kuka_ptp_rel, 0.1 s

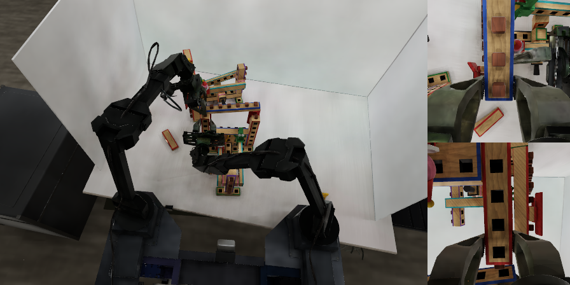R joints 67 32 16 -98 63 -44, 363 97 181, 96 4 -26, -3 100 3, 31. L joints -14 13 0 -25 79 -104, 378 102 243, -12 -38 -92, -99 -4 15, 31. Camera -197 31 996, 50 3 -87, 7 -100 1

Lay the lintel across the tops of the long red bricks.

R: PTP_REL {A1 0.06, A2 0.01, A3 -0.07, A4 0.08, A5 0.03, A6 -0.08}
R: GRIP(0.0)
L: PTP_REL {A1 -0.06, A2 0.04, A3 0.29, A4 -0.04, A5 -0.33, A6 0.09}
L: GRIP(0.0)
